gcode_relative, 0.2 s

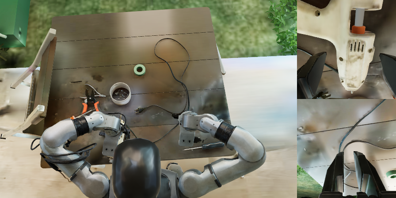R 236 -154 98, 24 -3 -97, 14 99 0, 13. L 185 115 41, -9 5 -100, 19 98 3, 75. Camera 33 -22 976, 31 1 -95, -2 -100 -1

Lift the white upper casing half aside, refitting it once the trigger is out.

T1 G91 G1 X0.0 Y0.0 Z0.0 A0.0 B0.0 C0.0 S12.3
T2 G91 G1 X-0.4 Y0.0 Z-2.8 A0.0 B0.0 C0.0 S75.5
